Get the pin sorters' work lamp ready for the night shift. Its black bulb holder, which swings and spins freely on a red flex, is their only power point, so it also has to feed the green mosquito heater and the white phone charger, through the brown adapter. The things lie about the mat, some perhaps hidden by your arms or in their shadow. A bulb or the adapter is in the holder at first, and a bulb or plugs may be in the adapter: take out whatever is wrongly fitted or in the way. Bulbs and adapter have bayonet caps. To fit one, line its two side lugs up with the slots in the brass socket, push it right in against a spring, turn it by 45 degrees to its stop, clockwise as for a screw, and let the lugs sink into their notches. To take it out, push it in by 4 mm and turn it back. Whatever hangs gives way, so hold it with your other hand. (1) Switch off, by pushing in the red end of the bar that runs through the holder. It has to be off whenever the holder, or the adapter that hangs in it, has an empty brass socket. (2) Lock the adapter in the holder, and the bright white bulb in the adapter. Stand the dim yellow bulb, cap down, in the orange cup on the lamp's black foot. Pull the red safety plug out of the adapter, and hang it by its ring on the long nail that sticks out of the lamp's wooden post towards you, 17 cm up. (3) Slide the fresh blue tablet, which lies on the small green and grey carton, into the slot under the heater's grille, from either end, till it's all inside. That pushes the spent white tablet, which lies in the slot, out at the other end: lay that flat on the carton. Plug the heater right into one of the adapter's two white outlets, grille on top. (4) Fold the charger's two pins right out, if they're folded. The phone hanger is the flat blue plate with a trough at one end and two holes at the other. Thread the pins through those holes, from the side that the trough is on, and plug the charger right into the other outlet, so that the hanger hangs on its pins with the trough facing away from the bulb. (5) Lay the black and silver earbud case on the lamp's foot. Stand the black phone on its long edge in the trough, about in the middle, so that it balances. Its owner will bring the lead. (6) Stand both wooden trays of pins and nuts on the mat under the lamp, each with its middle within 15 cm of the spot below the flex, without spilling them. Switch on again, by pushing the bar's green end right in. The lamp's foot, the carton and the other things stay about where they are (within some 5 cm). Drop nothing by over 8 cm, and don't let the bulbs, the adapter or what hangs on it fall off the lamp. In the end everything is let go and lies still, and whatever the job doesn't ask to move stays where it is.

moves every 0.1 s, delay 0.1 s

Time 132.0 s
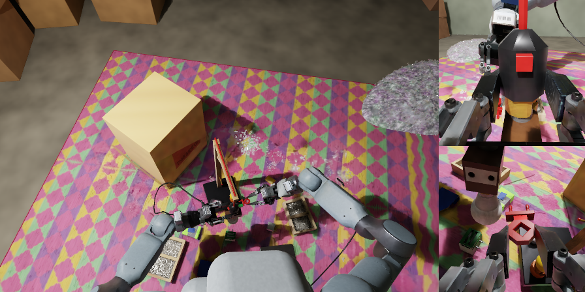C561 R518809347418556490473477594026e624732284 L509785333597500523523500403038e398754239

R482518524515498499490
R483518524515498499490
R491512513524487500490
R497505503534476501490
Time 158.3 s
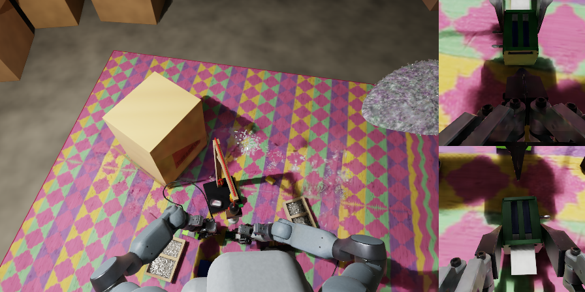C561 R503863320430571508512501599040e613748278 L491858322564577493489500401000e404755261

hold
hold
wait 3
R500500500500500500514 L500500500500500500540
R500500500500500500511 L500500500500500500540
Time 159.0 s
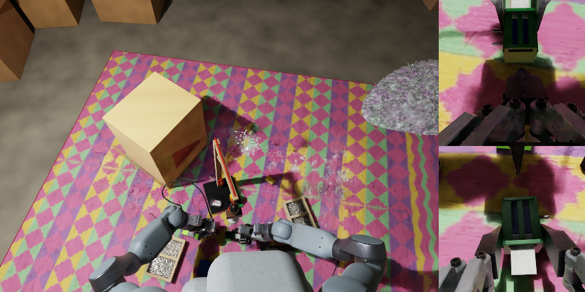C561 R503863320430571508512501599040e613748278 L490858322564577493489500401004e403754261

R500500500500500500509 L500500500500500500540
R497497499 L500500500500500500532
R498497499 L500500500500500500520
R498497499 L500500499500500500510
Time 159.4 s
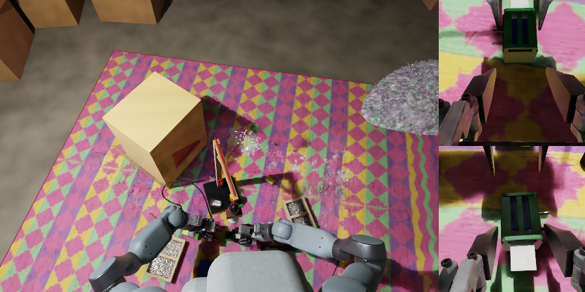C561 R504864320431571508512501599049e613748278 L490858322564577493489500401053e403754261

R498498500
R497498500
R497498499
R497498499
R506495499
R514493498
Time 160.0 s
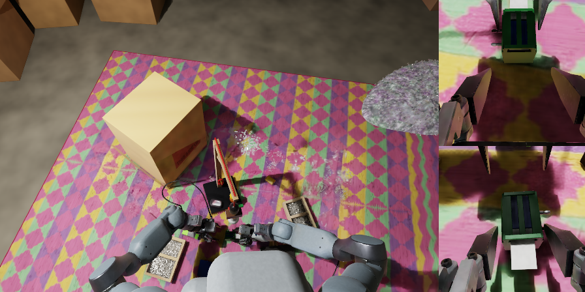C561 R505863319430571508512501599049e614748278 L490858322564577493489500401059e403754261

R520494498
R517495498
R508496498 L508503500
R501497499 L514506499
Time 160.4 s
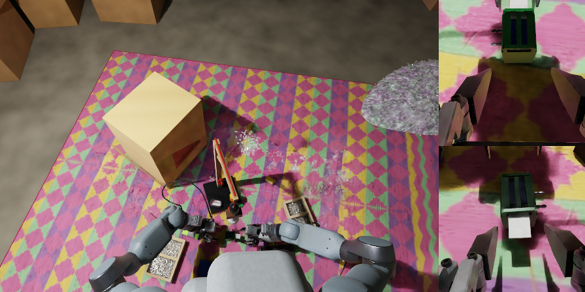C561 R513862319431572508512501599049e618745276 L491858322564577493489500401059e403754261

R496496499 L518507497
R496497499 L510504498
R496497499 L507504498
R496497499 L507504499
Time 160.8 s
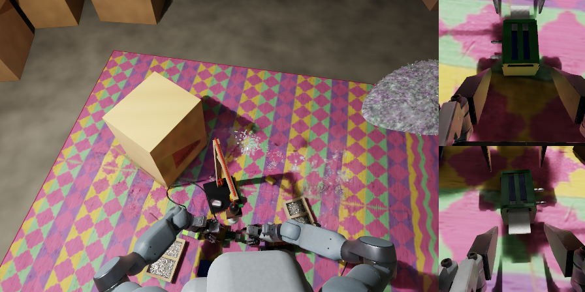C561 R513862319431572508512501599049e618744276 L495860321564577493489500401059e406756261

R496497499 L509504498
R496497499 L508504499
R497498500 L508504499
R498499500 L508503499
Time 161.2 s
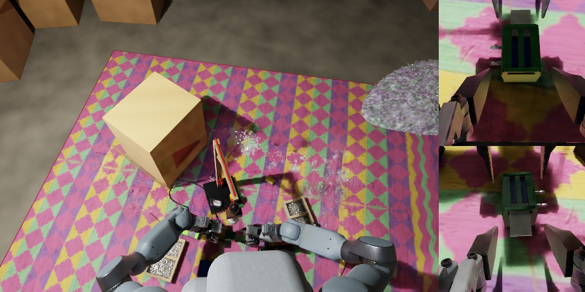C561 R512862319430571508512501599049e618744276 L498861321564577493489500401059e407757262

L507503499
L504502499
L502501499
R500499500500499500460 L501501500500500500460
